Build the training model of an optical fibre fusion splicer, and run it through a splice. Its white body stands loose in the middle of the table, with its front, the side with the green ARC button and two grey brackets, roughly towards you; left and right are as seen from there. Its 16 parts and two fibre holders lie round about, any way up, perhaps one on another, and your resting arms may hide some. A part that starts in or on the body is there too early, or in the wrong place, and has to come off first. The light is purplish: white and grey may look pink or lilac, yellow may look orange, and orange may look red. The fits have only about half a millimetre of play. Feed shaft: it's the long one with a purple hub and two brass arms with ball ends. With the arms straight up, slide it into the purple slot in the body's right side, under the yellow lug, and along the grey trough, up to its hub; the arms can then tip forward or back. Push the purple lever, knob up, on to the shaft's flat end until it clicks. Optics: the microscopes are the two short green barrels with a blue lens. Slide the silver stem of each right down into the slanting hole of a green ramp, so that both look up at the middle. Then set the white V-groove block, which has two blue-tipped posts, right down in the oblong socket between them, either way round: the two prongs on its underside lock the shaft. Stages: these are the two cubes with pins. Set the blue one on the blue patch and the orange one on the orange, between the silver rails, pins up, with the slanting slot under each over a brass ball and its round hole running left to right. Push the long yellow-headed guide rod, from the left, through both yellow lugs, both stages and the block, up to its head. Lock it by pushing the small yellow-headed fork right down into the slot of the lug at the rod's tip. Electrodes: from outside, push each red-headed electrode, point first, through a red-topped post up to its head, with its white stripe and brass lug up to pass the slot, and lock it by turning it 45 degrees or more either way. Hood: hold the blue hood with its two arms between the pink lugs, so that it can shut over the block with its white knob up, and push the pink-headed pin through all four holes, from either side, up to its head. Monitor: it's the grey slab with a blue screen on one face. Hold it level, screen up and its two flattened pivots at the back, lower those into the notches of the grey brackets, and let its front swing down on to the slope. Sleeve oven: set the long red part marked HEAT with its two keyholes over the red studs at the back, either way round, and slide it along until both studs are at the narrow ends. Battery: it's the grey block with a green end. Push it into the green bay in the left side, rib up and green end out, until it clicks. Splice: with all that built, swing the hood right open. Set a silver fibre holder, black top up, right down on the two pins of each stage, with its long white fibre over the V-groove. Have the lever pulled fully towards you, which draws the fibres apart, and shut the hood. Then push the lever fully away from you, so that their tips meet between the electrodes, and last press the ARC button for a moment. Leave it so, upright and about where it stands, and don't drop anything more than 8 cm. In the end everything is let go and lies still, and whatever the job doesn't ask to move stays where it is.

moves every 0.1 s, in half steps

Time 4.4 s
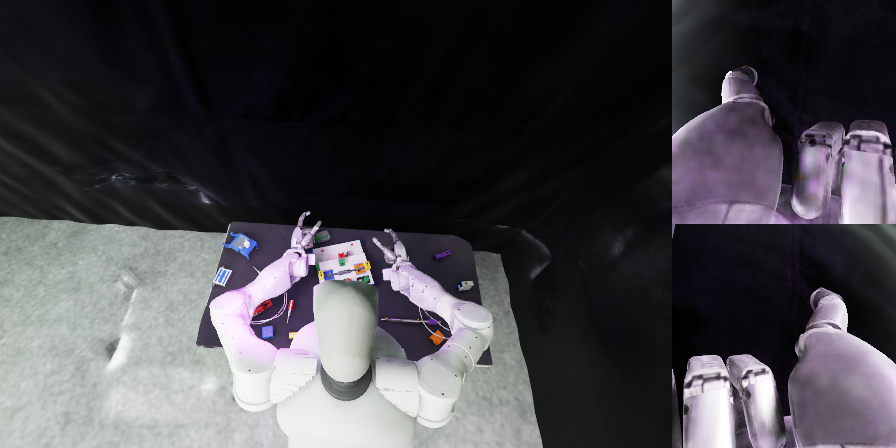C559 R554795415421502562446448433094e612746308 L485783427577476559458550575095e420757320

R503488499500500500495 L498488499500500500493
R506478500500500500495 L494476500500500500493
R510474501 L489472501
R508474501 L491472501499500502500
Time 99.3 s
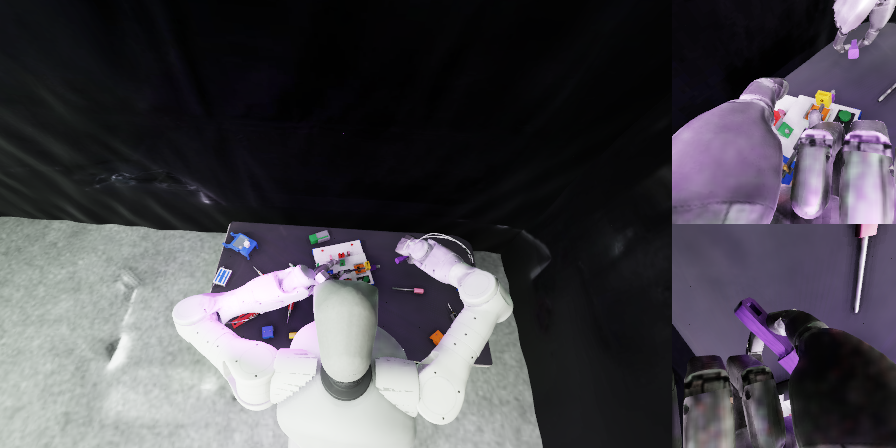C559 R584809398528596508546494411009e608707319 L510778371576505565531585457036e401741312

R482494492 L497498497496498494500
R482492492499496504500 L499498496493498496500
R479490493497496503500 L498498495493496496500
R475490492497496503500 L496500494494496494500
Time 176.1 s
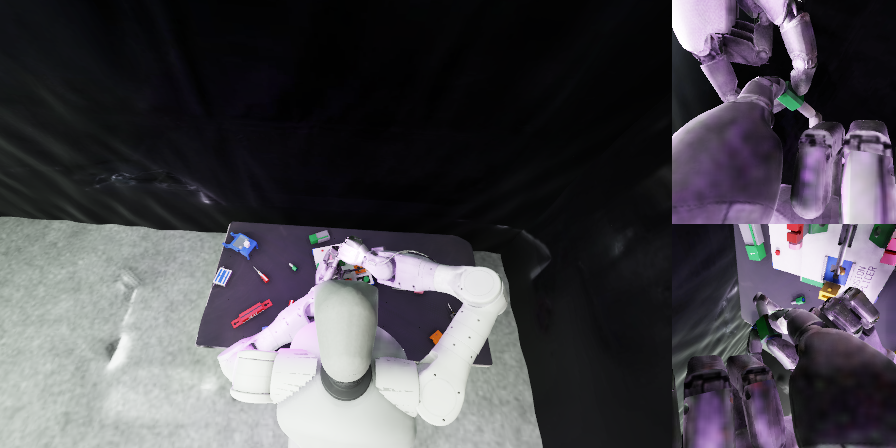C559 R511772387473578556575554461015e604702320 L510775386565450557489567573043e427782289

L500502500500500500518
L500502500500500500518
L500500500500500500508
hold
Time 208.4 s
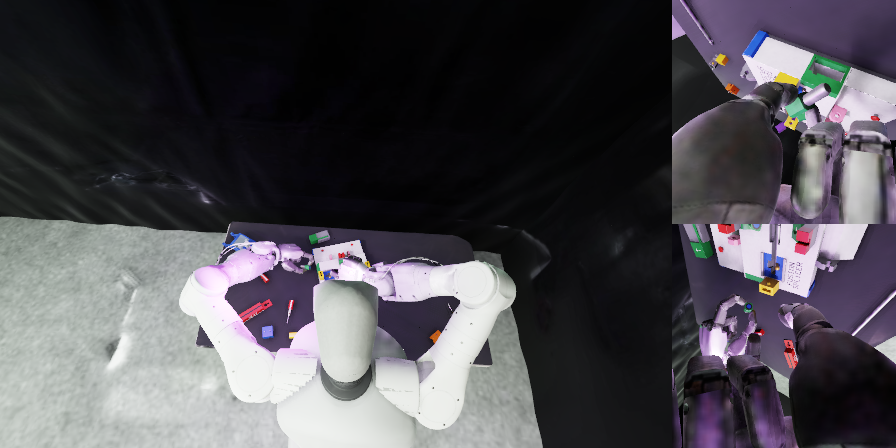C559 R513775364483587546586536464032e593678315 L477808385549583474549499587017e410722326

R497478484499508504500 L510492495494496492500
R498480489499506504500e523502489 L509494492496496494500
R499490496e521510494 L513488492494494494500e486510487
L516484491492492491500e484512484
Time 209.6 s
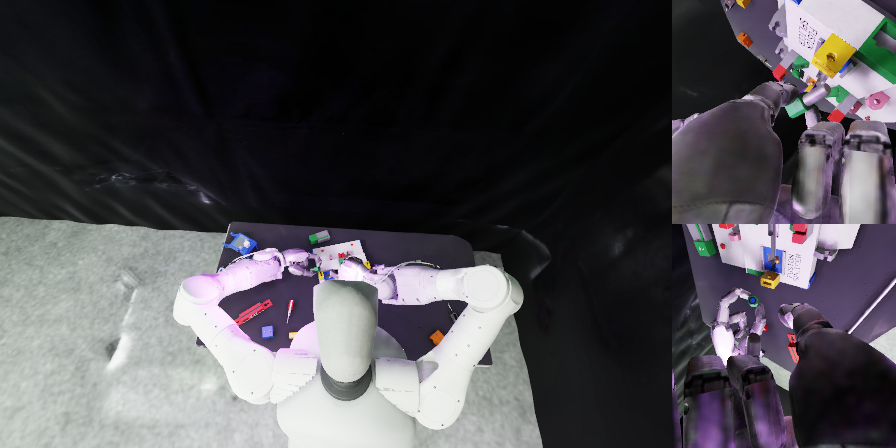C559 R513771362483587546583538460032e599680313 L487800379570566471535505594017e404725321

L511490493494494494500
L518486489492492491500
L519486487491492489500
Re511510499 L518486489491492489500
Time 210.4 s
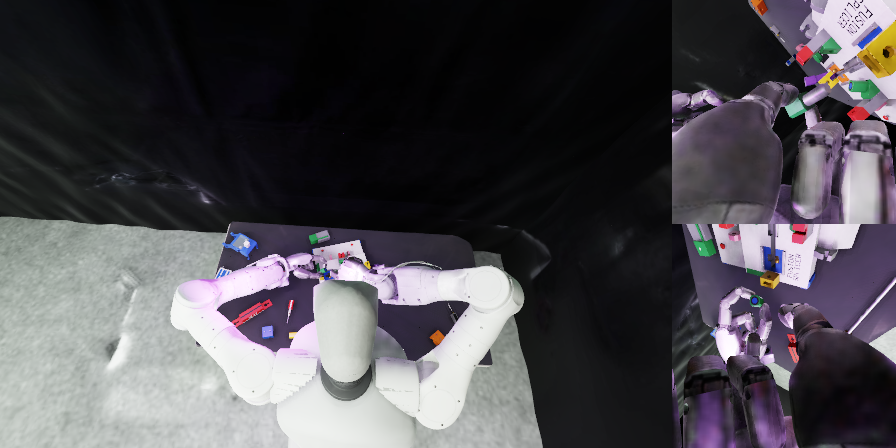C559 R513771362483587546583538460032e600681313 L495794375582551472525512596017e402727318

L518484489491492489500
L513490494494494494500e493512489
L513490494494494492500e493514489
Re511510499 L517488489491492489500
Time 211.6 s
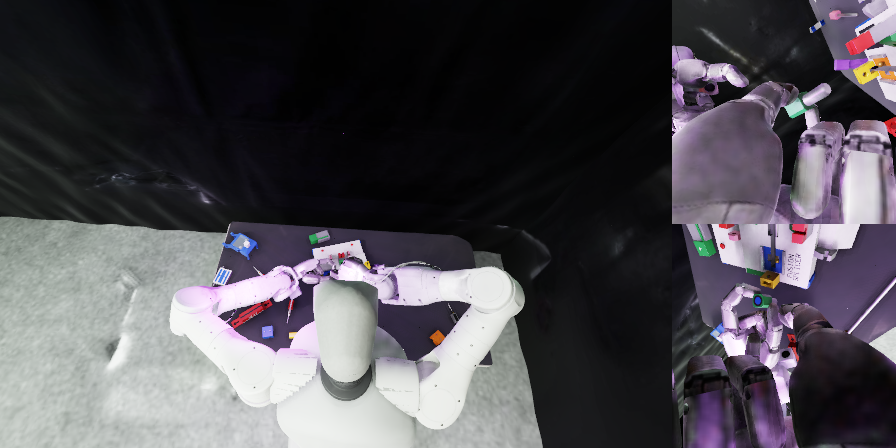C559 R513771362483587546583538460032e602683313 L504786369593530479514523596017e400731315

Re509510499 L511492493494496494500
Re511512499 L508494496498496495500
L508494496498496495500
L508494496497498497500
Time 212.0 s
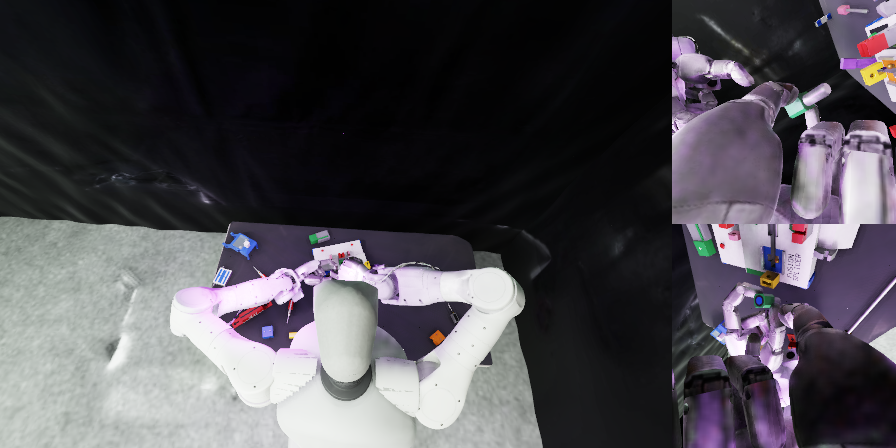C559 R513771362483587546583538460032e603685313 L506785368595525482512526596017e400732315

L508494496497498497500
L508494496498496495500
L506496496
L505494498497498497500
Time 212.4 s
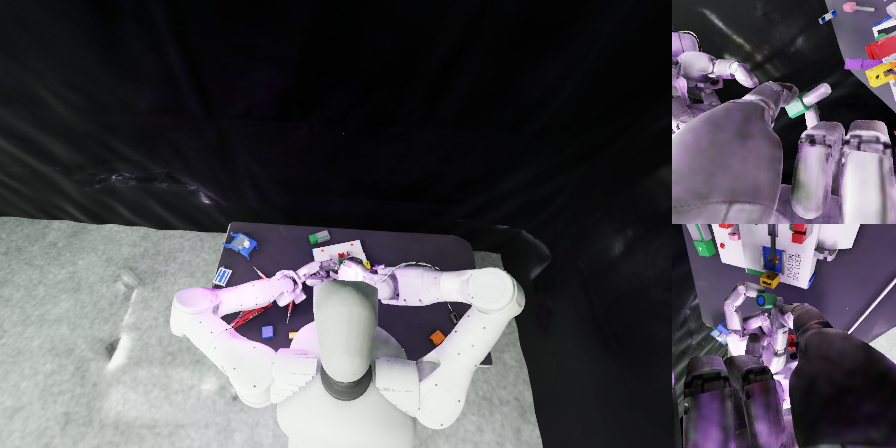C559 R513771362483587546583538460032e603685313 L508784367596522483511528595017e400732314

L505494498
L505496498499498497500
L505496498497498497500
Re509510499 L506496496497498497500
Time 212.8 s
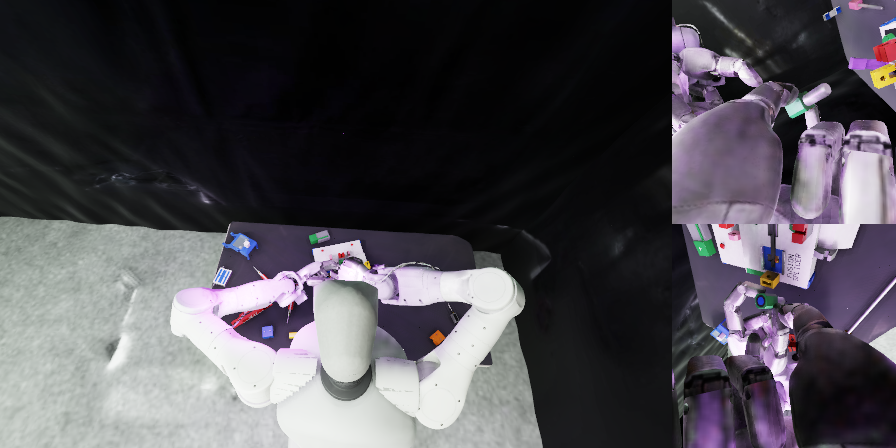C559 R513771362483587546584538460032e603685313 L509783366597520484510530595017e400733314

Re511510499 L506496496499498497500
L505496498499498497500
L507496498497496497500
L507496498
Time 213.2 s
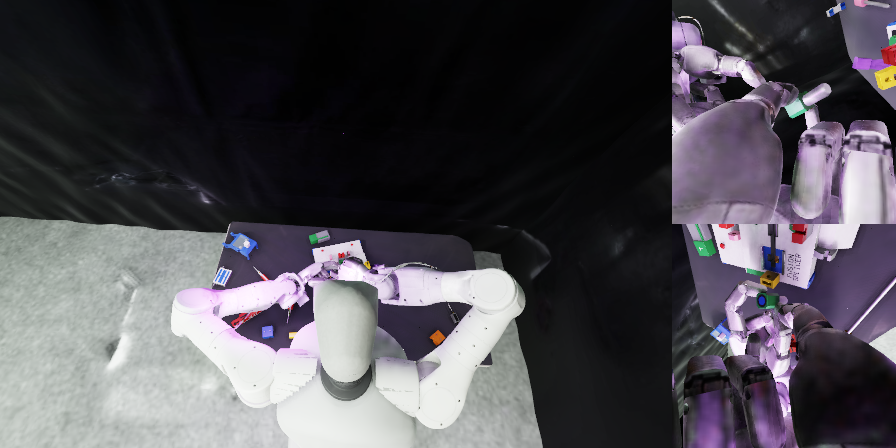C559 R513771362483587546583538460032e604686313 L510782366597517486508531595017e400733314

L505496498499498497500
hold
hold
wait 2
R499508504501500498500
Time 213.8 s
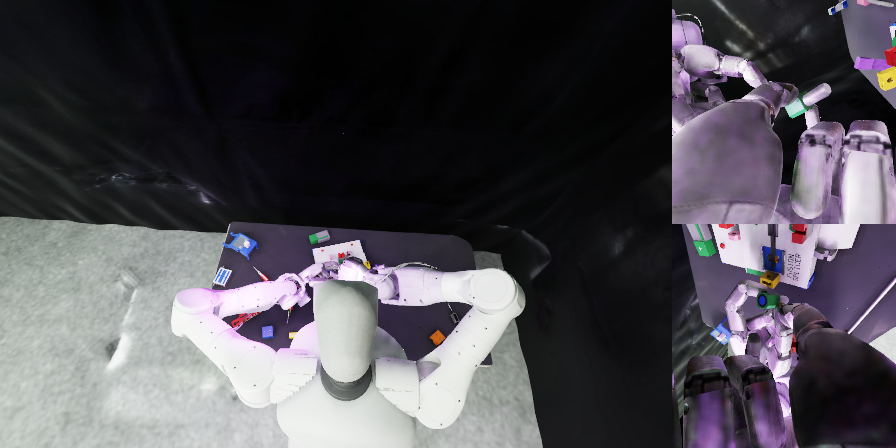C559 R513772362483587546584537460032e604686313 L510782366598517486508531595017e400733314

R497514508503500497500
R496516507
R498514506503500499500
R498512506
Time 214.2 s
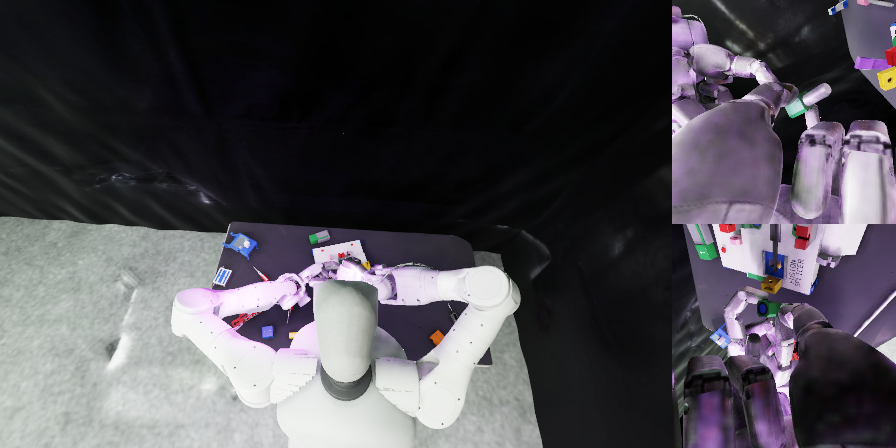C559 R512774363485586548584537461032e602687315 L510781366598516486508531595017e400733314

R496512505503500499500
R497508503
R499508504e507518504
R498508506e509520505
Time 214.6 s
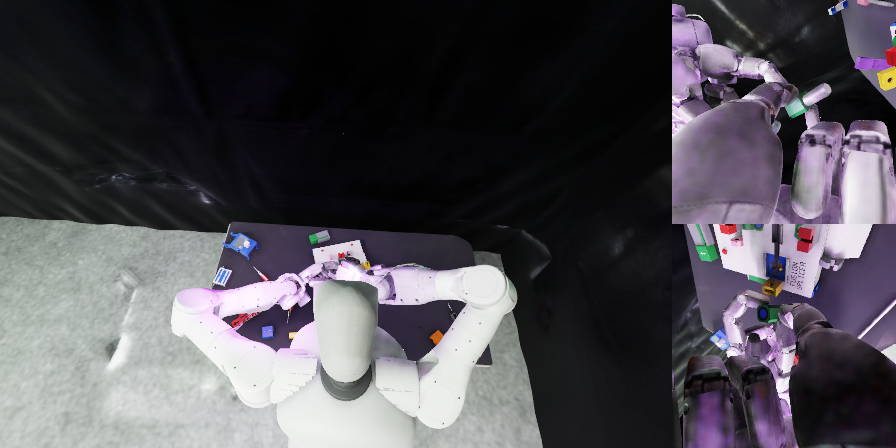C559 R512777365485586549584537461032e602690317 L510781366598516486508531595017e400733314

R499510504
R499508504
R499506504
R499506504
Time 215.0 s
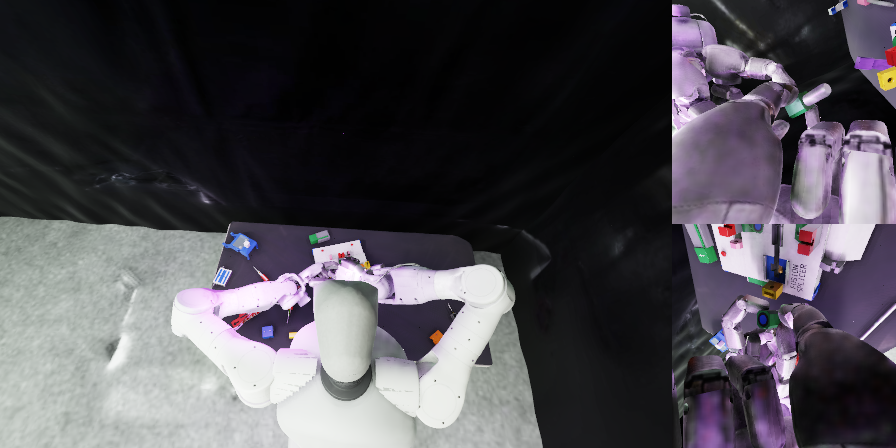C559 R512778365485586549585537461032e602691317 L510781366598516486508531595017e400733314

R499506504
R497506501e508516503
R497506501e509518503
R501506504
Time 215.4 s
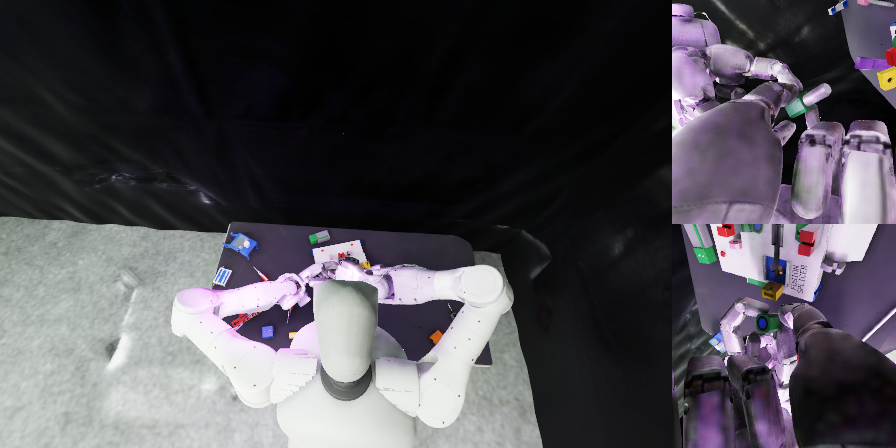C559 R511779366485586549584537461032e602694318 L510781366598516486508531595017e400733314

R499506504
R497506501
R497506503
R499504504
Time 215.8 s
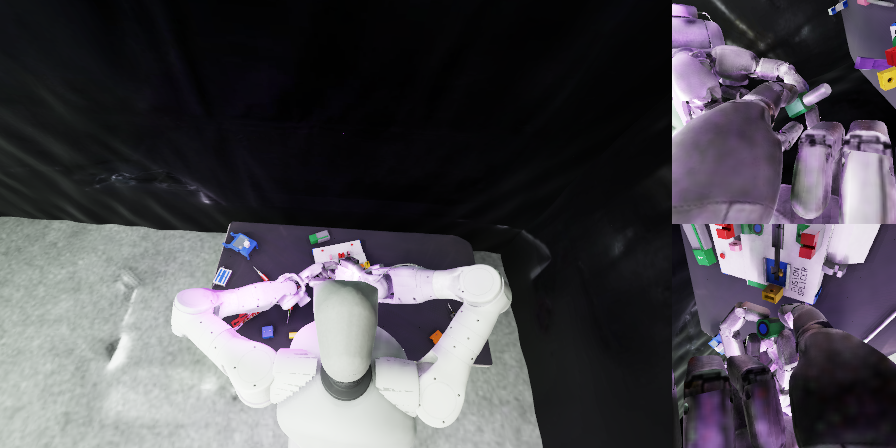C559 R511781367485586549585537461032e602695319 L510781366598516486508531595017e400733314

R499502502500500500476e506510500
R500500500500500500476e506510500
R500500500500500500493
R498500499500500500495
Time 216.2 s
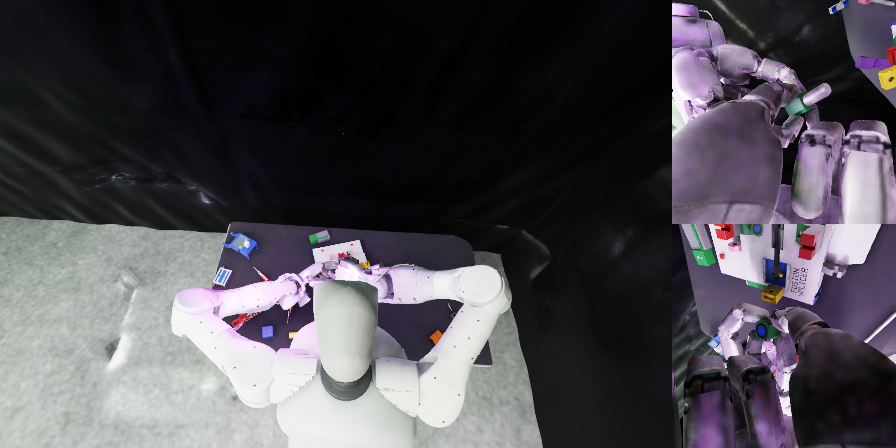C559 R511781367485586549585536461018e603696319 L510781366598516487508531595017e400733314

R500500500500500500495
R500500500500500500495
R498500499500500500505
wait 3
L500500500500500500518
L500500500500500500518
L500500500500500500507
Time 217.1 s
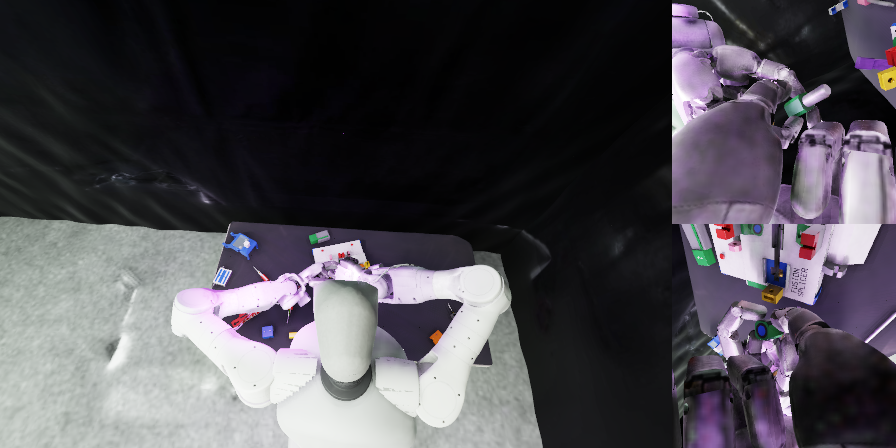C559 R511781367486586549585536461018e603696319 L510781366598516486508531595028e400733314

hold
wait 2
L491498501
L482496502
L484496503
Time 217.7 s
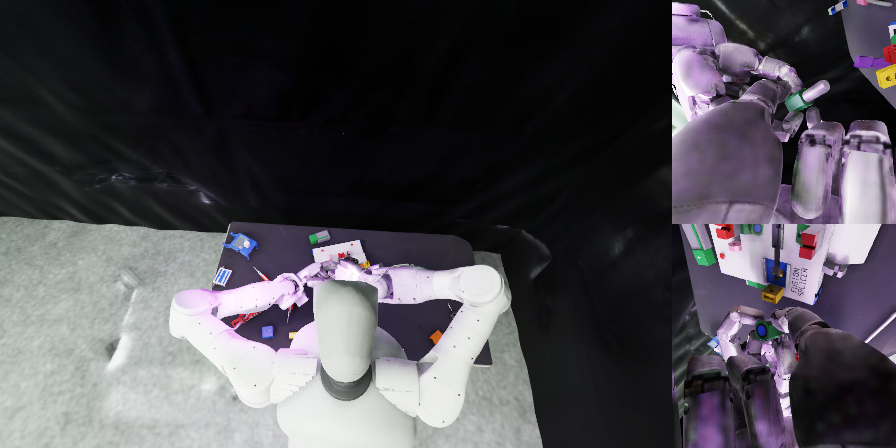C559 R511781367486586549585536461018e602696319 L509781366598516486508532595028e399733313

L487498502
L487498502
L486496504
L486496504
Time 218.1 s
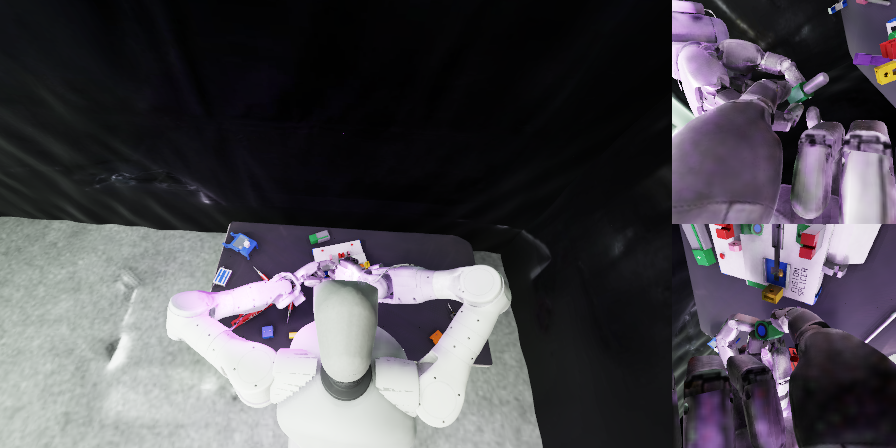C559 R511781367486586549585536461018e602696319 L506781366598516486508532595028e398732312

L489498502
L491498501
L493498502
L493498502
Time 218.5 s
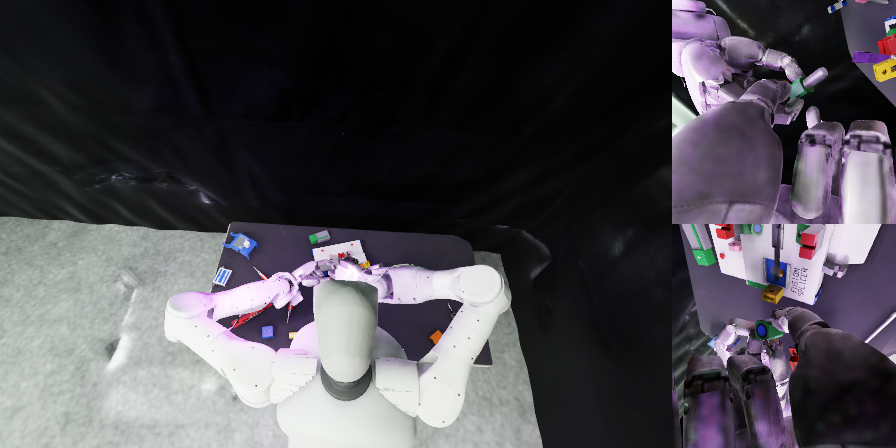C559 R511781367486586549585536461018e602696319 L504780366598516486508532595028e397732311

L493498502
L491498501
L491498501
L493498502
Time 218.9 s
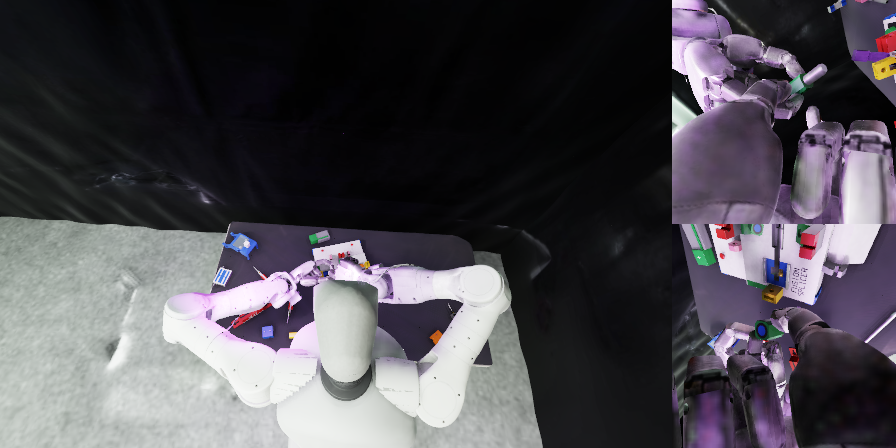C559 R511781367486586549585536461018e602696319 L502780367598516486508532595028e397731310

L493498502
L491498501
L491498501
L490498503
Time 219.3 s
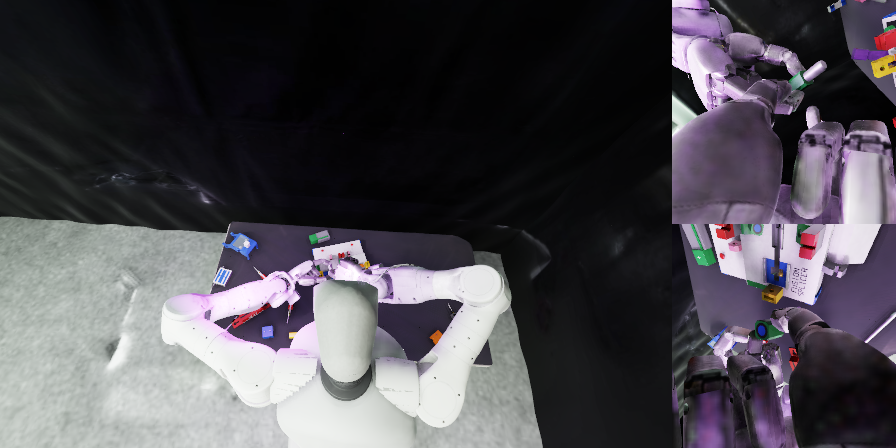C559 R511781367486586549585536461018e602696319 L501780367598516486508532595028e396731309

L490498503
L493498502
L496498501
hold
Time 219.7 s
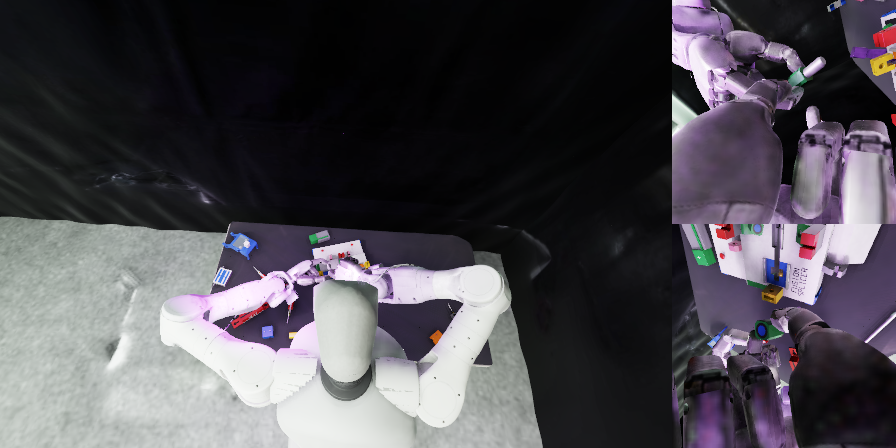C559 R511781367486586549585536461018e602696319 L499780367598517486508532595028e395730308

hold
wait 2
L489502496
L477504492
L475506492
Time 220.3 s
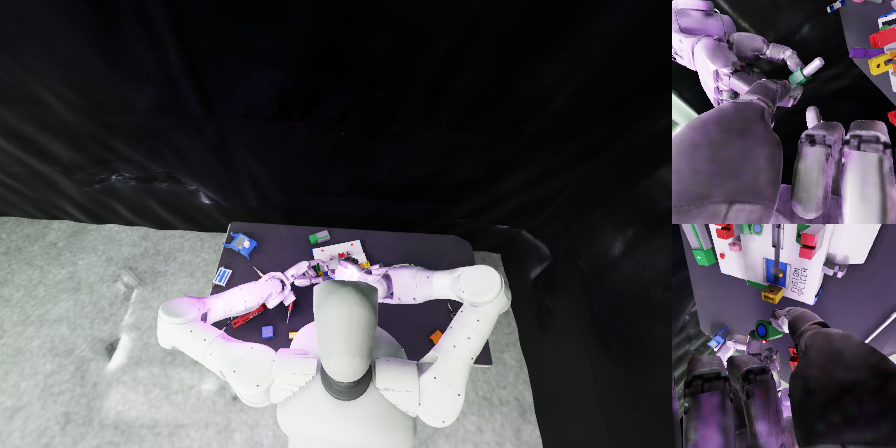C559 R511781367486586549585536461018e602696319 L497780366598516486508531595028e394730306

L475506492
L473506491
L473506491
Re509510499 L483504494
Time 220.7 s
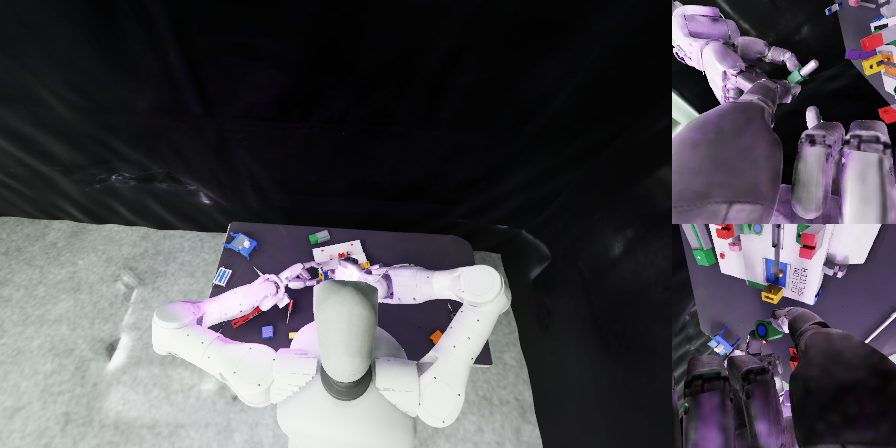C559 R511781367485586549585536461018e602696319 L491781364598516486508531595028e392729302

R502506505499498497500e504510501 L483504494
R505514510496494492500 L478504490
R502514511494494492500 L473504491
R503514510494494492500 L473506491
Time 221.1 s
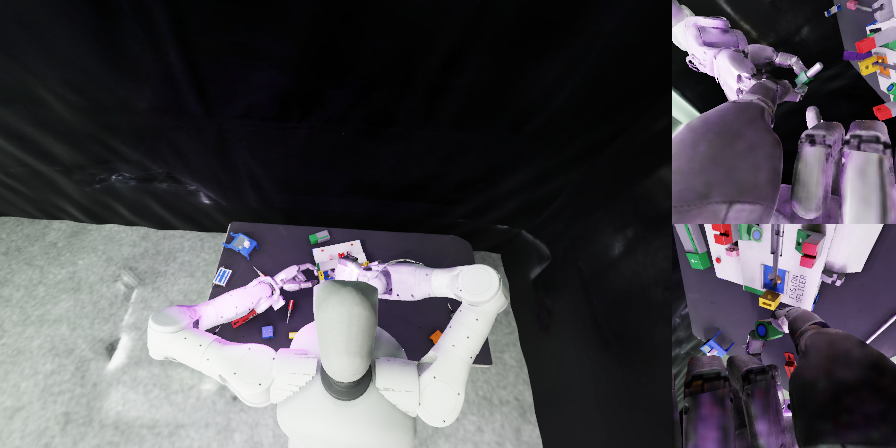C559 R512783369488588546588531463018e601697320 L486782362598516486508531595028e390728299

R505516510494494492500 L475506492
R504516512494494492500 L475506492
R502510507496496494500 L483504494
R502514507494496494500 L494502498
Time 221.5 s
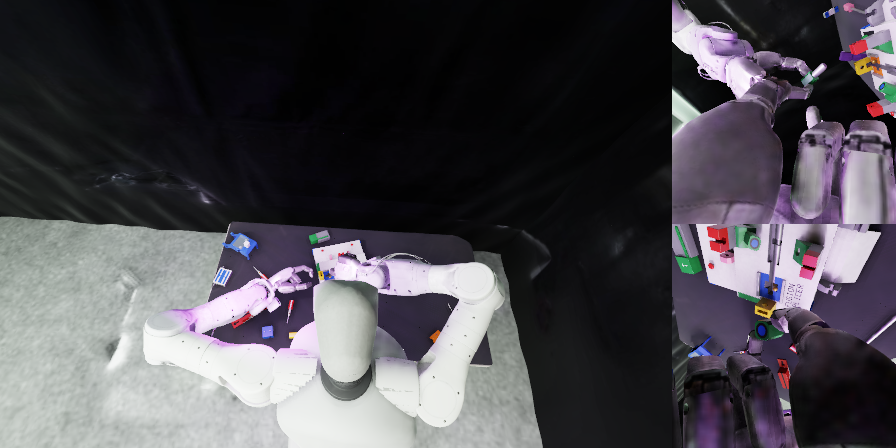C559 R512786371491590542590525465018e599697322 L482783361598516486508531595028e389728296

R504520514492492491500
R506522515491490489500
R506522515491492489500
R503516510494494492500
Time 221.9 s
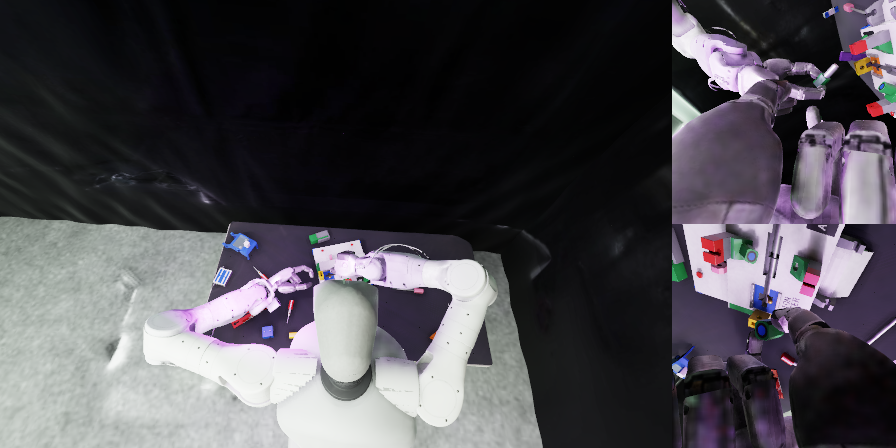C559 R514790374496593536594516470018e595698324 L482783361598516486508531595028e389728296

R503516510494494492500
R504520514492492491500
R504522514491492489500 Le498508493
R506522515491492489500 Le498508493
